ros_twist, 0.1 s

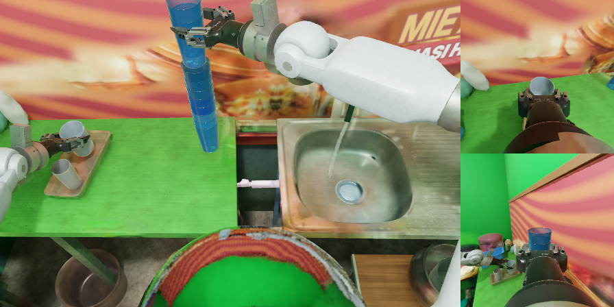R 675 151 476, 58 80 -14, 81 -58 0, 71. L 657 545 99, 80 -14 -58, -17 -99 0, 72. Camera -7 -1 936, 57 7 -82, 3 -100 -6

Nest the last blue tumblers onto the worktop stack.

right_twist: {linear: {x: 0.020, y: 0.006, z: -0.002}, angular: {x: 0.00, y: 0.00, z: 0.00}}
right_gripper: {position: 0.055}
left_twist: {linear: {x: 0.004, y: 0.001, z: -0.013}, angular: {x: 0.00, y: 0.00, z: 0.00}}
left_gripper: {position: 0.055}
